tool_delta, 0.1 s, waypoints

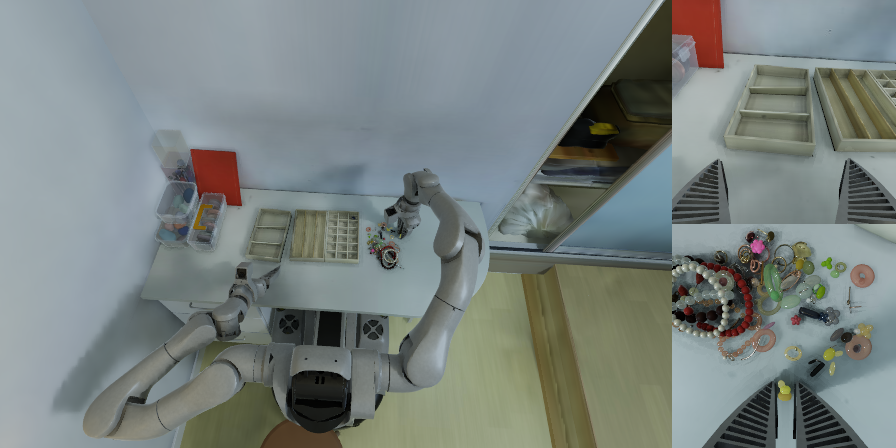R 283 1204 738, 2 100 1, -33 0 94, 17. L -255 1152 557, 9 63 77, 100 -7 -6, 119. Camera 1220, 1 84 55, 100 -1 0

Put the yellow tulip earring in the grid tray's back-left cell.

R500499502501500500489
